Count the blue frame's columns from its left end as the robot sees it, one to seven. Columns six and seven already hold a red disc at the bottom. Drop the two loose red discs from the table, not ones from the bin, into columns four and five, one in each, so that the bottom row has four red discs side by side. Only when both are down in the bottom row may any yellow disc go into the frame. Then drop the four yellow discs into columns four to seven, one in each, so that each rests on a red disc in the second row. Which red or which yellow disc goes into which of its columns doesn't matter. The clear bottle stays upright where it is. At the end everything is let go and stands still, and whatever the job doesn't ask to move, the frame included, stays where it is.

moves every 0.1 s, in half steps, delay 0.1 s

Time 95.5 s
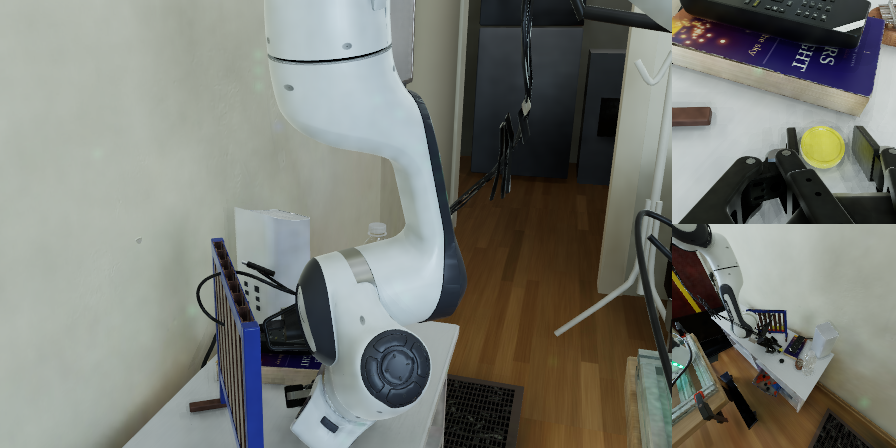C517 R495628459479557579597500526044e514475390

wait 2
R503502499
R503502499
R503502499
R501502498
R501502498
R503502499
R503502499
R503502499
R503502499498500499460
R503500499498500499460
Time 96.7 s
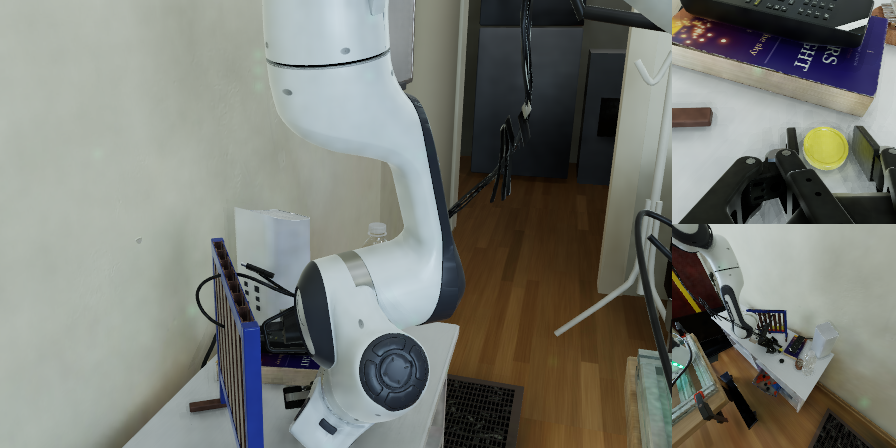C517 R494628459479556580597500526042e514476390

R502502496498500499460
R501498494498500499468
R501498494498500499470
R501498494498500499470
R510484487490506502470
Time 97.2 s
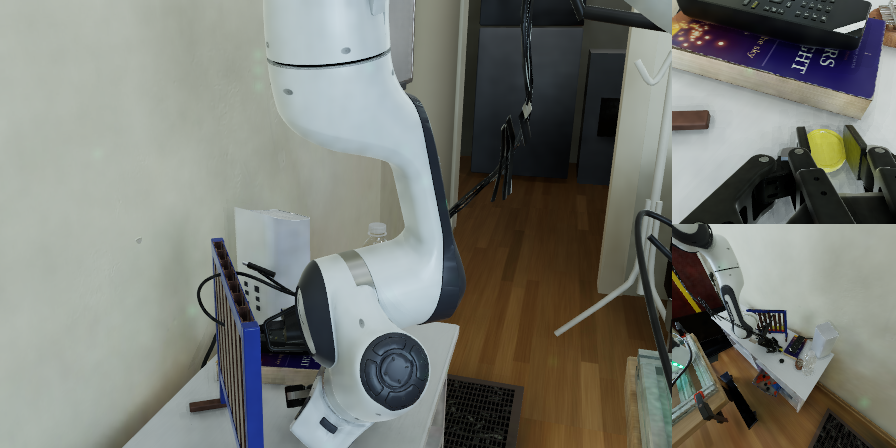C517 R495628460479556580597500526031e514476390

R518468480485514504490
R530440472475524506490
R541414468470532508490
R544386472470540508490
R544366476470542508490
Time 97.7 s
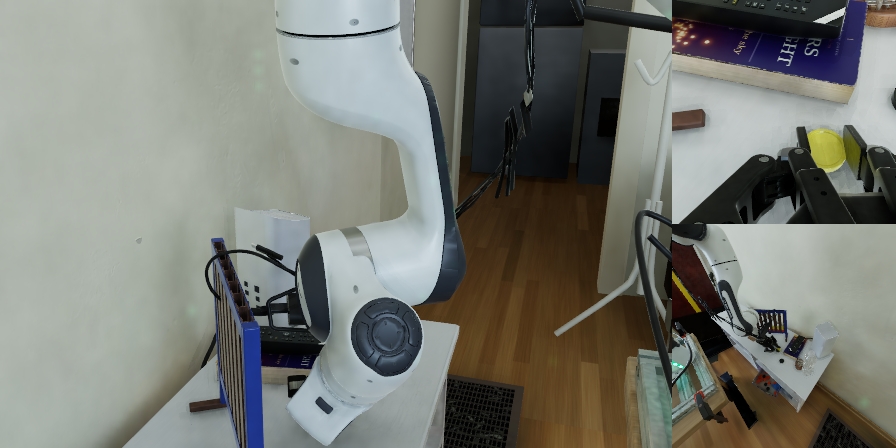C517 R498624456486567573599507512031e519467391

R539356478470542508490
R535354476471542506490
R531356477471542506490
R527360475471540506490
R522370475472538509490
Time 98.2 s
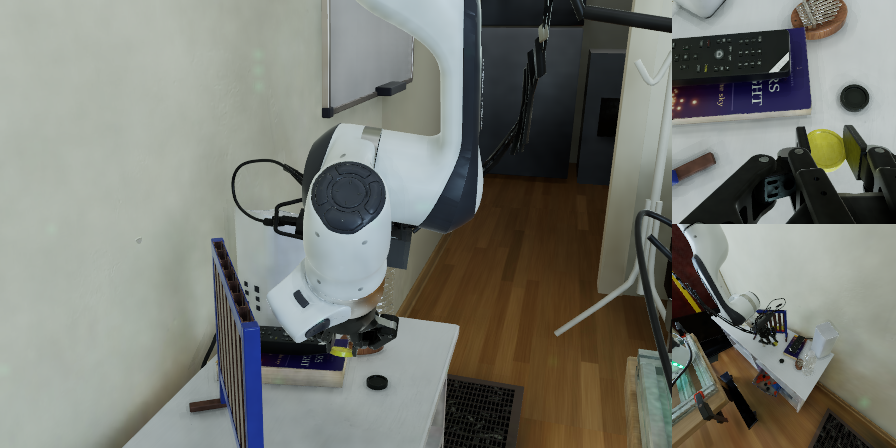C517 R502603454502580561597512481031e534449390

R519376473472536509490
R517384473473534510490
R515388472473532510490
R511390467472530513490
R507392466472530513490
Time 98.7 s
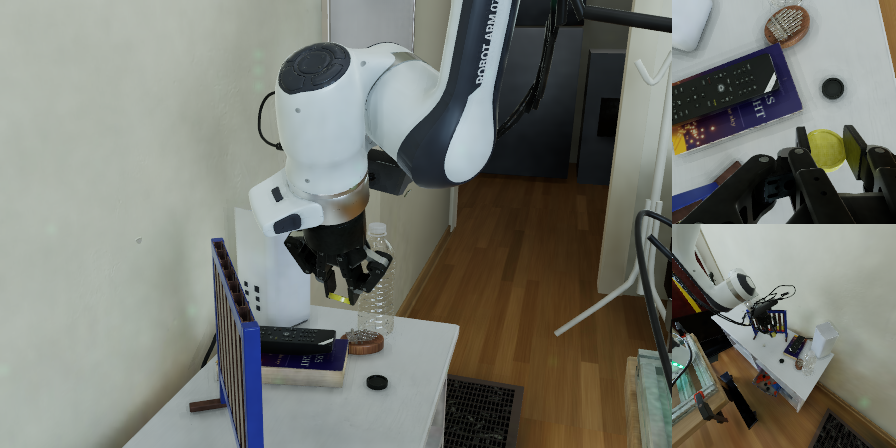C517 R501584453508589545588515455031e551436386

R504392462471532515490
R499392458471534515490
R491398452469532519490
R484402449468532521490
R476416443468530523490
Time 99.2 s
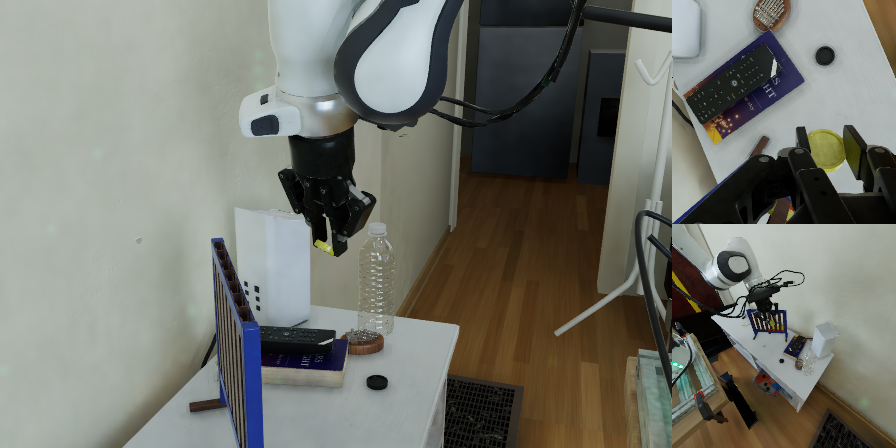C517 R496567450505596528572516432031e564429380

R467428438469528525490
R456444433468526527490
R448460430467524529490
R446476427466522531490
R444488426467520533490
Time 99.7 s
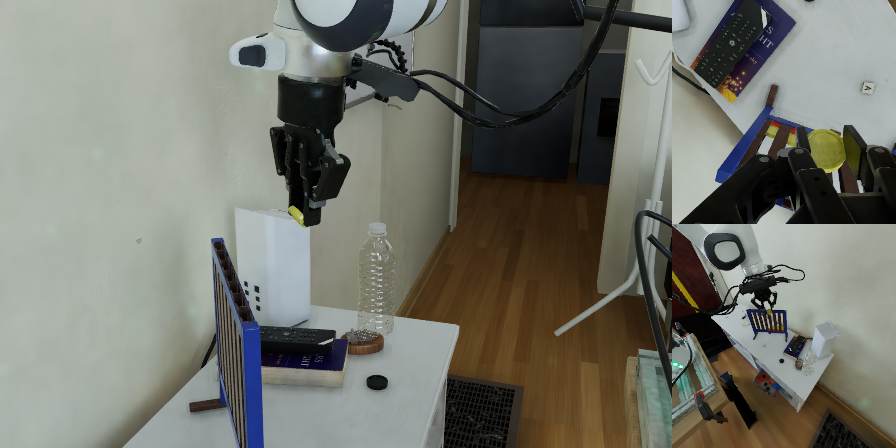C517 R489558443492599513554515417031e570427376

R445498428468518536490
R449506435472516538490
R457516441474514537490
R465522447475512535490
R478518461485506524490
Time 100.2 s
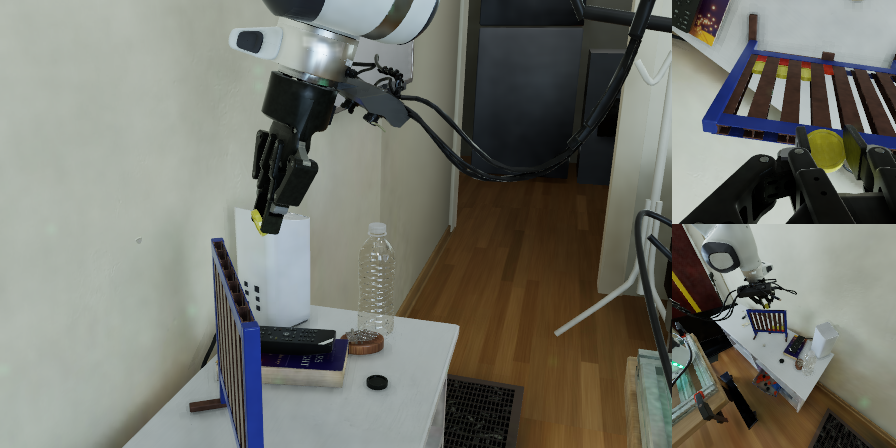C517 R477558432468595495536508407031e569427375

R482518467487504523490
R481514469487504523490
R481512469487502523490
R482512472489502519490
R482510472489500519490
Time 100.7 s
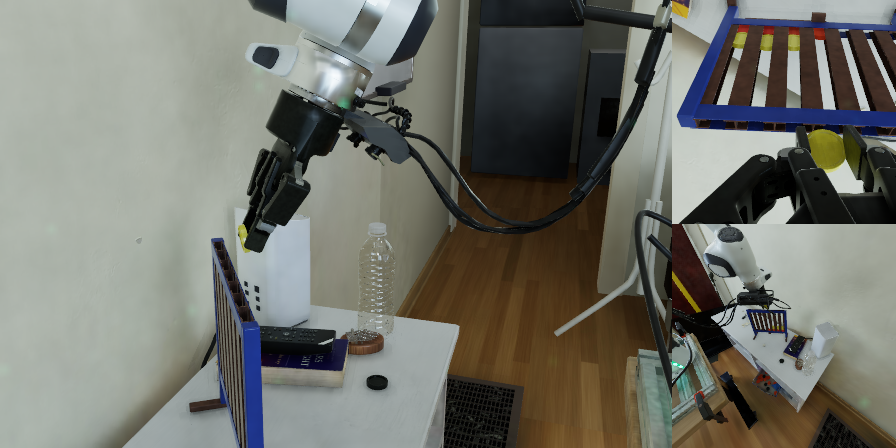C517 R474562429456589490530504405031e566428376

R480508471489500519490
R478506470489498519490
R478506472489498519490
R478502477491496516490
R480498482494496513490
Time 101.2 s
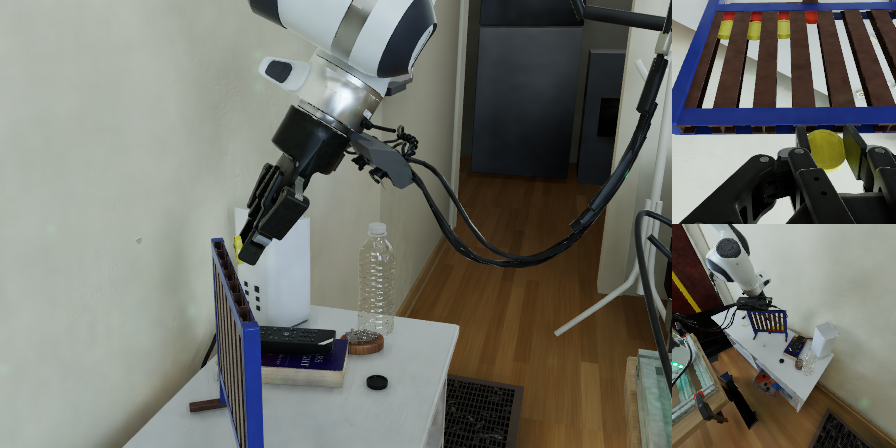C517 R473564426449585487526501404031e564428377

R483496485495496511490
R484494486498494510490
R486492487498494508490
R488492488498494508490
R490494489499496506490
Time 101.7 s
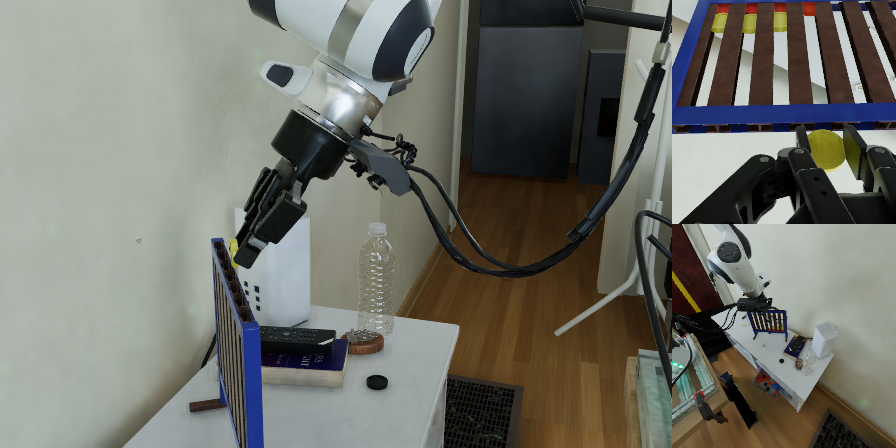C517 R472564425447583485526500404031e563429377

R493496490
R496498494
hold
hold
hold
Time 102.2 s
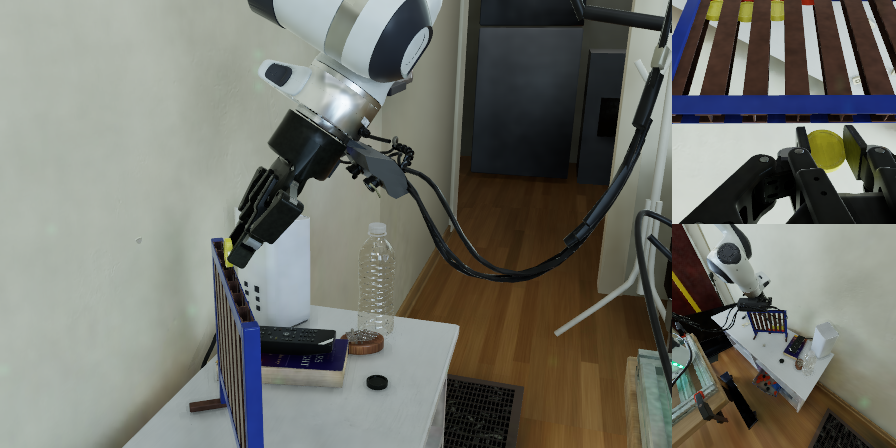C517 R471564424445582484528500404031e563429377

hold
R502502501
R504504502
R504510500
R504516500
R503516499
R503518499
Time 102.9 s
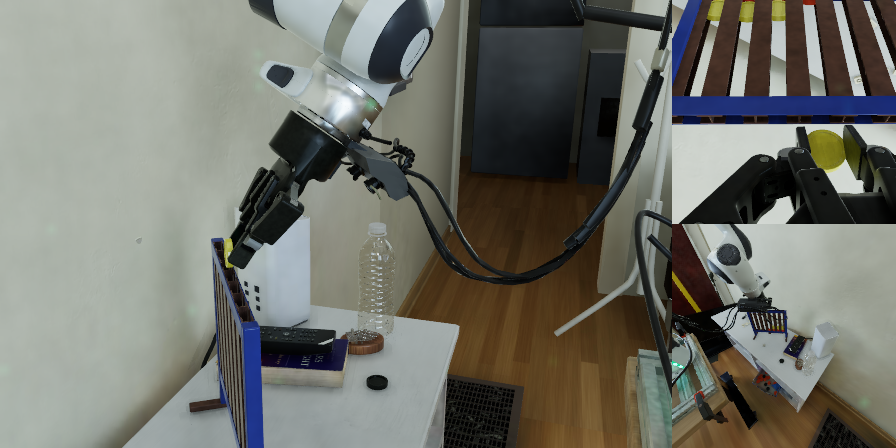C517 R471564424444582485528501404031e562429377

R502516501
R500514500
R499512502
R499510502
R499508502
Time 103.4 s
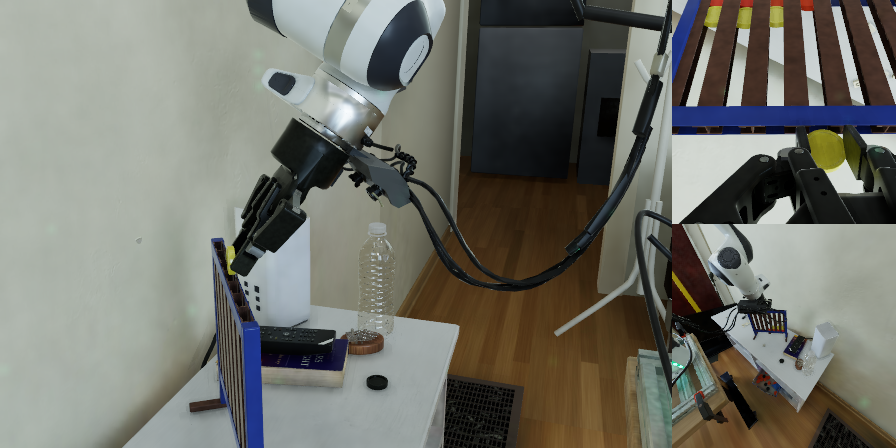C517 R471566424445582484528501404031e561429377

R499506502
R497506501
R497504501
R499504502
R499504502
R500504500
hold
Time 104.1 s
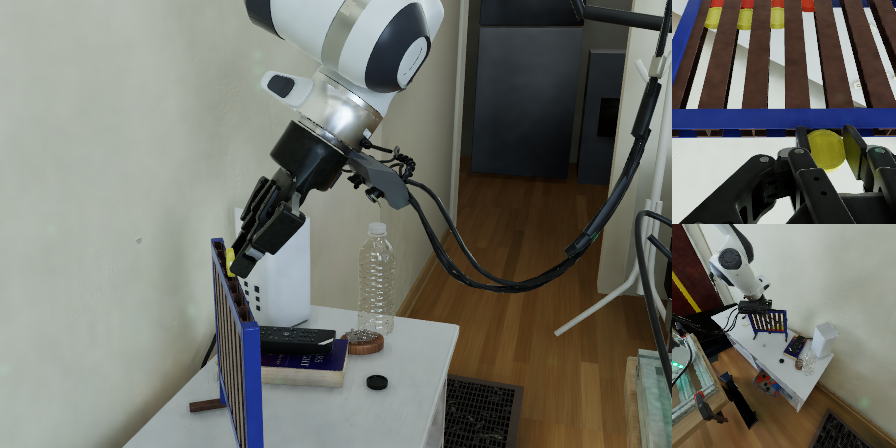C517 R471567424445582484528500404031e560430378

hold
hold
hold
R500498500500500500514
R500498500500500500514
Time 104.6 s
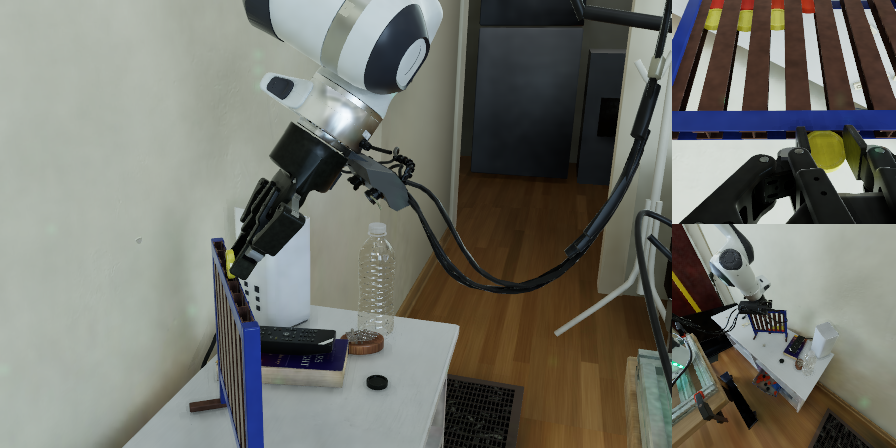C517 R471567424445582484528500404031e560430378

R500498500500500500514
R502498501500500500508
R504484502
R507472503
R519446507500500500540
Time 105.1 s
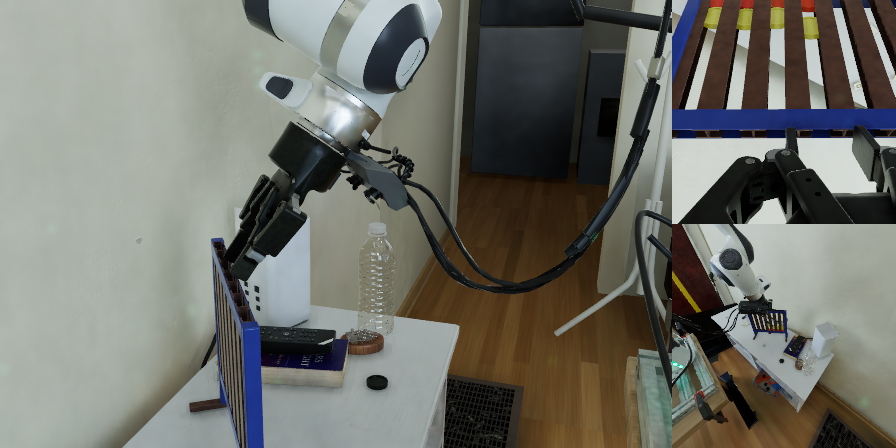C517 R471567424445582484528501404045e562429377

R530422507498500499540
R547400508498502499540
R560388503496502500533
R555414495496502500525
R544446485495502502516
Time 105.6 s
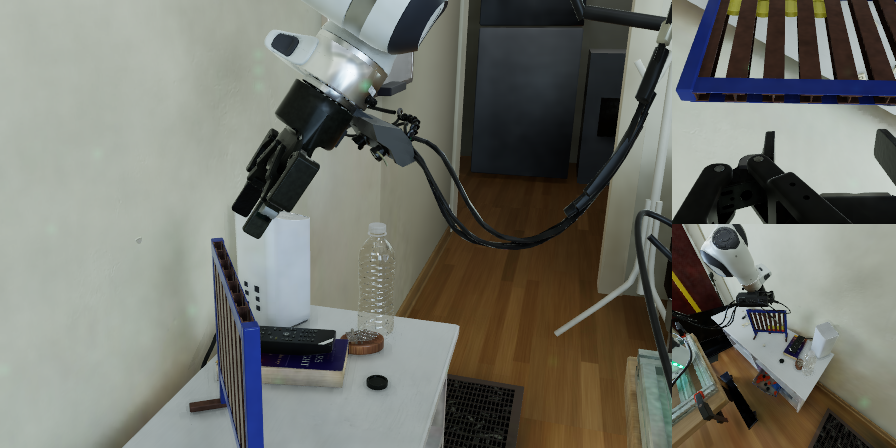C517 R474552429445582485529502404081e571427375

R533476480496502500508
R527496479495502496500
R521502483495500496500
R517500488
R513496491
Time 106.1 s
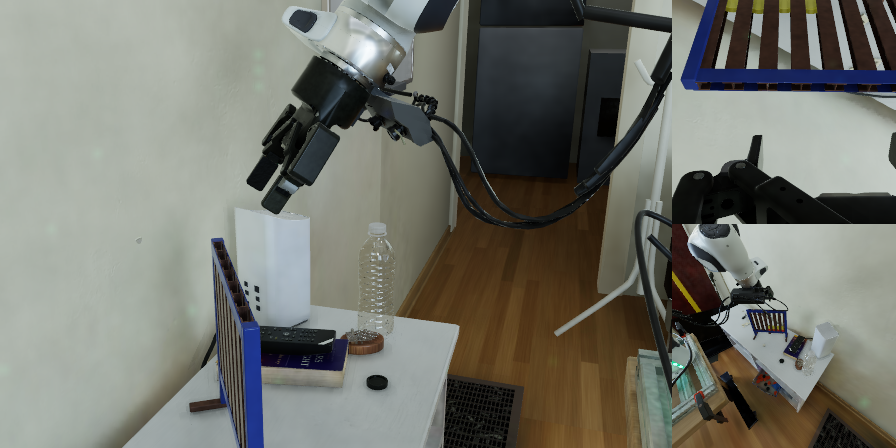C517 R477550427445582484529501404089e578425373

R509494495
R504494495
R502496496
hold
hold
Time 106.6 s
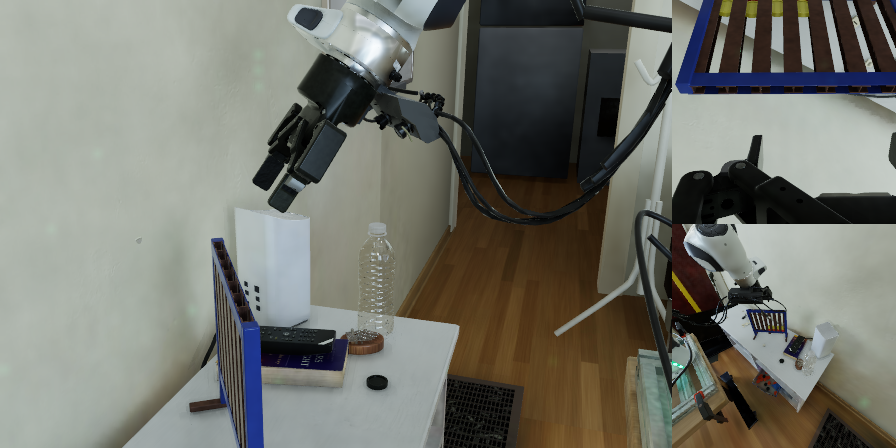C517 R479549426445582484528500404089e580425372

hold
hold
hold
hold
hold
R498502504
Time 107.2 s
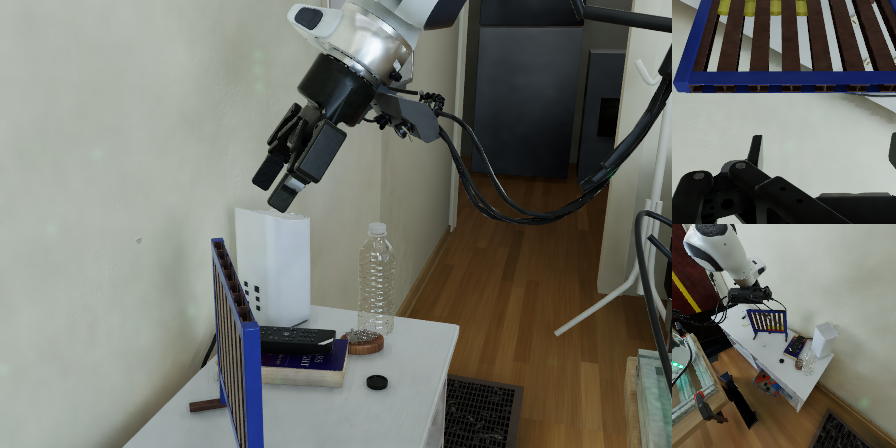C517 R478549426445582483529500404089e580425372

R498502504
R498502504
R498502504
hold
hold
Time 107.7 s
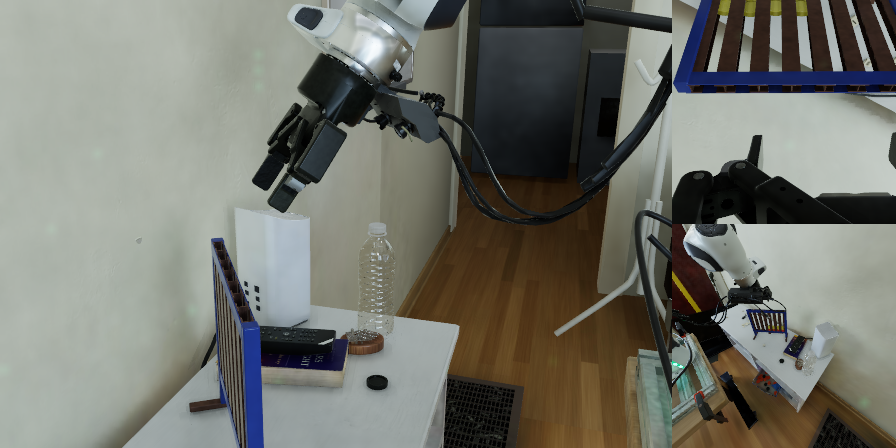C517 R479549426445582484528500404089e580425372

hold
hold
hold
hold
hold
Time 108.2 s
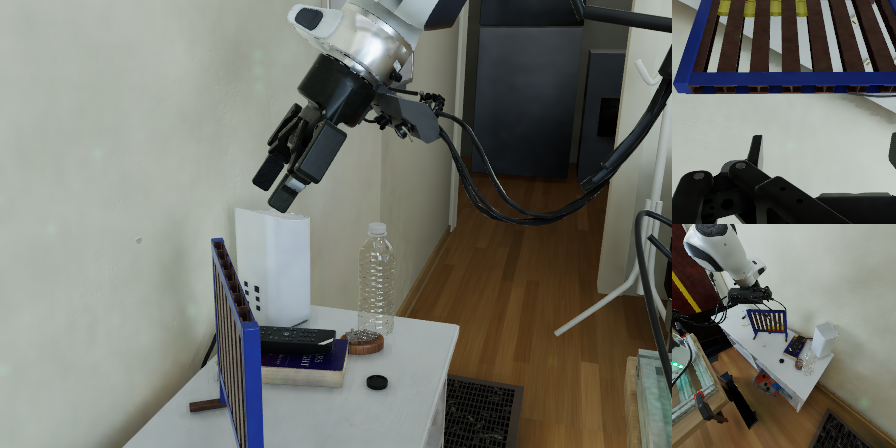C517 R479549426445582483528500404089e580425372

R497500503
done
